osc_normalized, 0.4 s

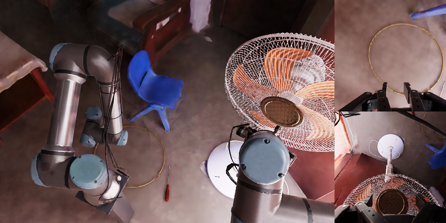R 239 -184 1071, 61 -14 -78, 22 98 -1, 88. L 288 539 366, 0 0 -100, 61 -80 0, 38. Camera -142 -61 1676, 49 23 -84, 42 -91 0

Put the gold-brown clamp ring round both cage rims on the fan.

[-0.002, -0.001, 0.002, 0.000, 0.000, 0.000, -1.00, 0.009, 0.019, -0.034, 0.000, 0.000, 0.000, 0.14]
